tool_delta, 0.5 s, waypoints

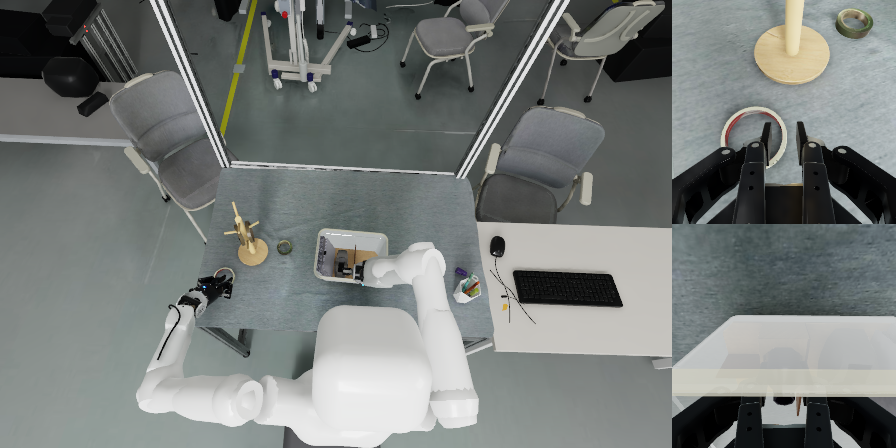R 121 1212 458, 3 93 37, -100 0 8, 33. L -380 1226 430, 27 69 67, 93 0 -37, 26. Camera 1291, 2 88 48, 100 -2 0

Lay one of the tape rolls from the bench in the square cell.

R500500500500500500512 L500500500
